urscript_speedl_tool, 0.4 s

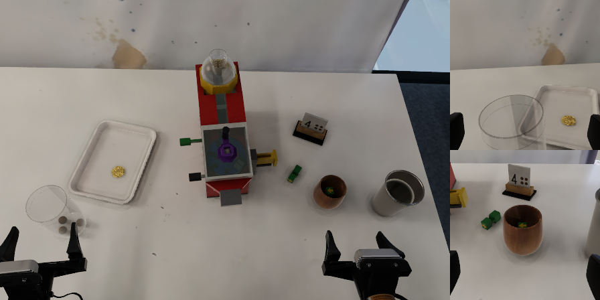R 279 708 201, 0 36 93, 100 2 0, 100. L -340 657 196, -14 12 98, 98 13 12, 100. Camera 854, 1 86 50, 100 -1 0

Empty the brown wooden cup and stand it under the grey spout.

speedl(in_tool([-0.012, -0.013, 0.098, -0.15, -0.10, 0.20]), a=5) # right
rq_move(0) # right
speedl(in_tool([0.000, 0.000, 0.000, 0.00, 0.00, 0.00]), a=5) # left
rq_move(0) # left
